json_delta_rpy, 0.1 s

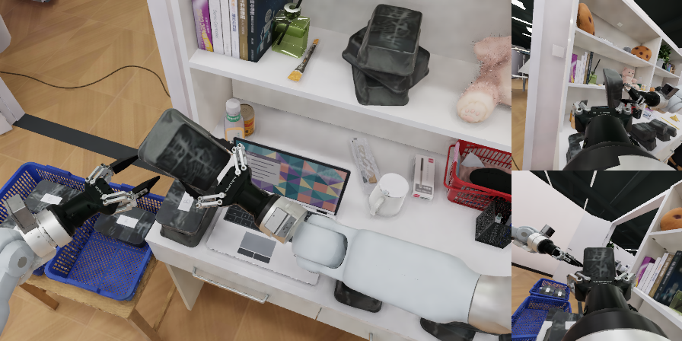R 502 190 374, 37 93 9, 81 -36 45, 100. L 471 282 345, 84 -54 0, -54 -83 17, 81. Camera 87 -55 1003, 55 16 -82, 27 -96 0

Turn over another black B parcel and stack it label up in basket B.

{"right": {"grip": 0.57}, "left": {"position": {"x": -6.9, "y": -10.6, "z": 5.6}, "rotation": {"roll": -1.8, "pitch": 1.7, "yaw": -0.3}, "grip": 0.80}}
